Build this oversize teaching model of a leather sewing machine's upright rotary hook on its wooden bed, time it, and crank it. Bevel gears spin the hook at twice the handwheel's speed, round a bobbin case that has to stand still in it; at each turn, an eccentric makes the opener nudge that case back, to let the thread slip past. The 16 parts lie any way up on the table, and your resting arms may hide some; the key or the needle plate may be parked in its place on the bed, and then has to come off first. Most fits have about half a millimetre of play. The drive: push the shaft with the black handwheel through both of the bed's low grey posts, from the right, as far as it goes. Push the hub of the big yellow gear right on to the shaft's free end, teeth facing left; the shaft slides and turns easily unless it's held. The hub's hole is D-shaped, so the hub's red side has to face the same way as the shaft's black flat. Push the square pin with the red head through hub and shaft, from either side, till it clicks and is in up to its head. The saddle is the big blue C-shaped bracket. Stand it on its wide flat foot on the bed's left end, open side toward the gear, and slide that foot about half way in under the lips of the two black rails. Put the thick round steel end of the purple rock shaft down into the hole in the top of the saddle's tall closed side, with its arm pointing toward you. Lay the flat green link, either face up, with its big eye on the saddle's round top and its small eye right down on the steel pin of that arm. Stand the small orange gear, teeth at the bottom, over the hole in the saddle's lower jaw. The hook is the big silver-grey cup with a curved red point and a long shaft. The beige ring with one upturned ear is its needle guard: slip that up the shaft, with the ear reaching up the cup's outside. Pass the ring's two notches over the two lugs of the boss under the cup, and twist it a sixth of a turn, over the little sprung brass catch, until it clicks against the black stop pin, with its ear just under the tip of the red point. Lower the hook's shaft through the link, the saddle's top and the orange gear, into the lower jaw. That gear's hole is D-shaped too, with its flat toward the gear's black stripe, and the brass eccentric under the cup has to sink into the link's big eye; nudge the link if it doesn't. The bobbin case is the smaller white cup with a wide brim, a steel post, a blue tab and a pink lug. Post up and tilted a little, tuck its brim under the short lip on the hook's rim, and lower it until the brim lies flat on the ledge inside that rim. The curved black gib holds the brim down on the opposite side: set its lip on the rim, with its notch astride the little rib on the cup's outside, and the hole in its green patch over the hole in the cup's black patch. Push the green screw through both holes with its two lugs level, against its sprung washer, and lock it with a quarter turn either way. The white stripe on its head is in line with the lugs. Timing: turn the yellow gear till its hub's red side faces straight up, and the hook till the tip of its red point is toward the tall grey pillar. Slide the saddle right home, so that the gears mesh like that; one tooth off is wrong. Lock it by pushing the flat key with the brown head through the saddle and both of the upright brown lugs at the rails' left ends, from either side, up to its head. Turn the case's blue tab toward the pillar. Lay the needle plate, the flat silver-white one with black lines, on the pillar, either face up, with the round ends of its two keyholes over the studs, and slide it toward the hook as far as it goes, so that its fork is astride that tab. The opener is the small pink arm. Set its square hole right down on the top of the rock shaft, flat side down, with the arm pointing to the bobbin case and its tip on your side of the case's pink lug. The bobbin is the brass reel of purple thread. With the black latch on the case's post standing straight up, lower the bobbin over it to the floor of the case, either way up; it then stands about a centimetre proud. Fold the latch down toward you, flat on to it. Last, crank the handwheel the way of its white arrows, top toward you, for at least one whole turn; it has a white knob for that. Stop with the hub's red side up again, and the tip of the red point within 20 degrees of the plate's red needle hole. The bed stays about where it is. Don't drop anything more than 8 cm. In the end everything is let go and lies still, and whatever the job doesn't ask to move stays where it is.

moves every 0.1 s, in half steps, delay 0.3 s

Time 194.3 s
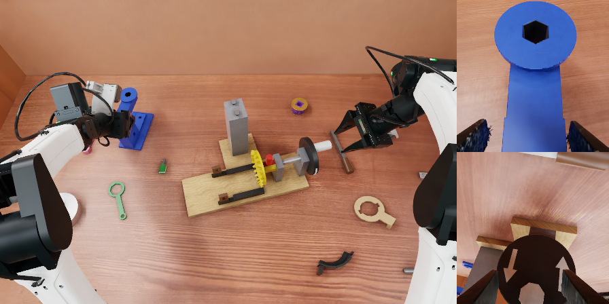C560 R559661349443582501524518405045 L421665376515570570598500480057

L509500507
L511500507
L511500507
L511500507
L511500507
L511500507
L507500508
L502502504
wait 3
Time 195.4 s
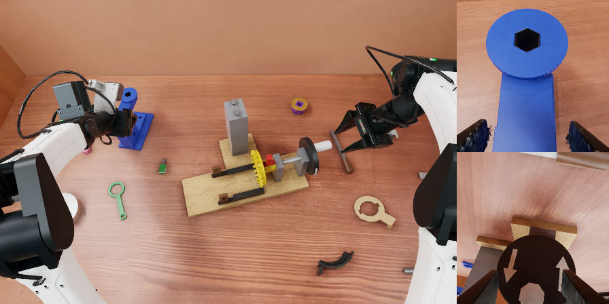C560 R559661349443582501524518405045 L422665377515570570598499480057

L498502502500500500460
L498502500498500500460
L498502500500500500463
L500500500500500500468
L500502500500500500468
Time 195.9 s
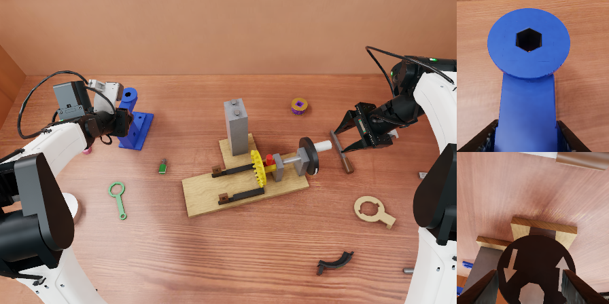C560 R559661349443582501524518405045 L422665377514570570598499481032

L500500500500500500468
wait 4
R498454498508500499500 L502474498
R498408498516500499500 L504446494498504500490
R475394490525490488500 L515430477494516504490
R455388483537480478500 L528418462497528508490
R440406472538474467500 L539412447501540510490
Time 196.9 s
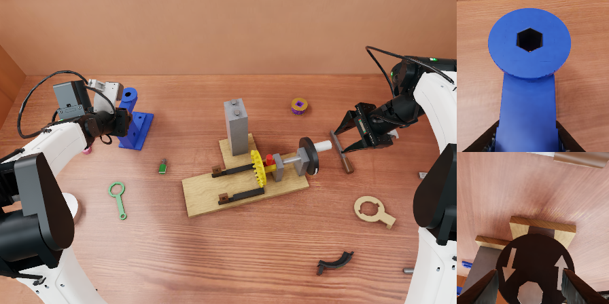C560 R559659347442582500524516404046 L422664377515572568598498481032

R427438459534470462500 L546406445505550510490
R433474452525472458500 L553406448511556507490
R443490450523476456500 L555404452516558505490
R447492451527478456500 L557408452520560503490
R449488451531480458500 L561412448522562501490
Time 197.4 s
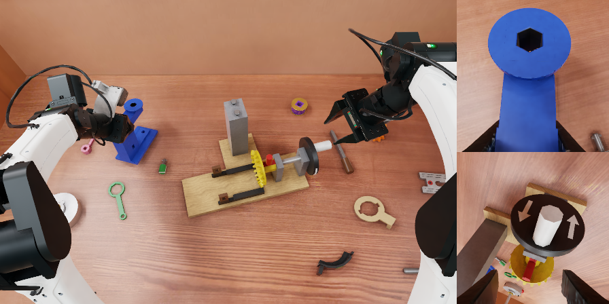C560 R546644344454588510542532415046 L427661364524582551593496464032

R447486451533484460500 L562420444522562499490
R447486451536486462500 L566432437520562497490
R447488451538488465500 L568444431520562495490
R449488451540490467500 L569456423517562491490
R476488466530498476500 L554460444517548491490
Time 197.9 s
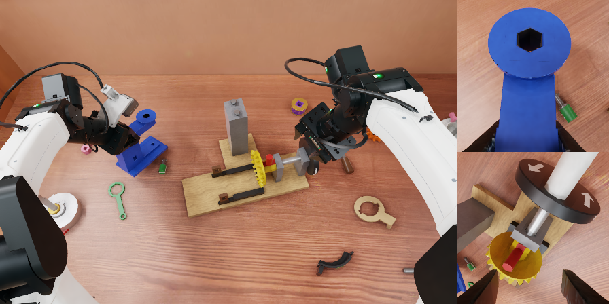C560 R530644335471593522564536432046 L435655353538583541577496437032

R476488466531500478500 L554460444519546489490
R466490466537500480500 L558460438519548487490
R474490470531502484500 L552460442517540485490
R468488466533502486500 L556460442519542483490
R464486468541502489500 L560462436521544481490
